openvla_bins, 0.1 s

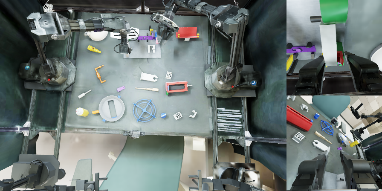R 92 -274 917, -36 92 18, -71 -14 -69, 25. L -95 -343 1048, 0 -6 100, -100 0 0, 36. Camera 1016, 0 -18 -98

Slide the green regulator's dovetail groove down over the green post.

128 128 128 128 128 128 99 128 128 128 128 128 128 198
